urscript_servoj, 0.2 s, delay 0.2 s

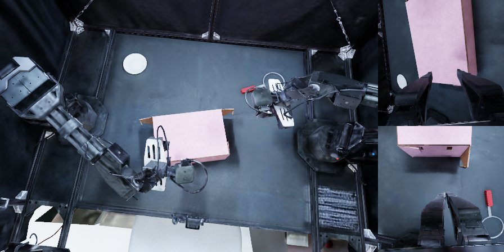R joints -18 -26 40 17 55 -41, 39 -178 161, -11 40 -91, 96 27 1, 0. L joints -36 10 8 37 84 -47, -112 102 168, 56 -24 -79, -83 -11 -55, 44. Camera -243 30 897, 29 2 -96, 10 -99 1
servoj([-0.3112, -0.4468, 0.6976, 0.2939, 0.9531, -0.7145]) # right
rq_move(255) # right
servoj([-0.6237, 0.1706, 0.1319, 0.6418, 1.4641, -0.8199]) # left
rq_move(80) # left

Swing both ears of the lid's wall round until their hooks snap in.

servoj([-0.4023, -0.2379, 0.5343, 0.3517, 0.9997, -0.9603]) # right
servoj([-0.5299, -0.1691, 0.4542, 0.5114, 1.2461, -0.7139]) # left
rq_move(76) # left
